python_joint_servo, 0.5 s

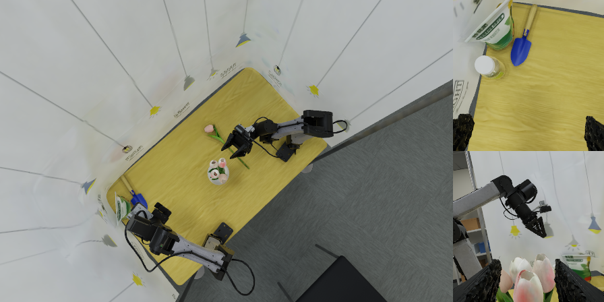R joints 37 75 22 83 -40 34, 193 -28 332, 15 91 38, 98 -7 -20, 49. L joints 13 77 99 -85 6 11, 272 359 318, 45 1 -89, 1 -100 -1, 94. Camera 65 137 1533, 11 -14 -98, -78 -62 0
right.servo_j([0.654, 1.306, 0.388, 1.457, -0.692, 0.593])
right.gripper.move(0.049)
left.servo_j([0.229, 1.349, 1.727, -1.483, 0.098, 0.188])
left.gripper.move(0.094)

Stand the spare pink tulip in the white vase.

right.servo_j([0.429, 1.308, 0.470, 1.422, -0.989, 0.768])
right.gripper.move(0.058)
